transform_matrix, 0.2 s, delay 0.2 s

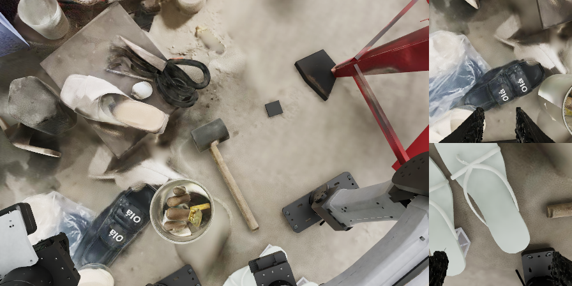R -57 -17 150, 1 0 -100, 98 -20 0, 83. L 203 251 299, 42 -5 -91, -11 -99 1, 27. Camera 147 -1 782, 15 -9 -99, -49 -87 0
right matrix: 0.196 0.981 0.005 -0.057 0.981 -0.196 0.001 -0.017 0.002 0.005 -1.000 0.150; gripper: 0.083
left matrix: 0.901 -0.107 0.421 0.203 -0.094 -0.994 -0.050 0.251 0.424 0.006 -0.906 0.299; gripper: 0.027

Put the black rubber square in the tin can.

right matrix: 0.398 0.917 0.004 0.002 0.917 -0.398 -0.014 -0.022 -0.011 0.009 -1.000 0.167; gripper: 0.084
left matrix: 0.900 -0.109 0.421 0.203 -0.096 -0.994 -0.052 0.251 0.424 0.006 -0.906 0.299; gripper: 0.028
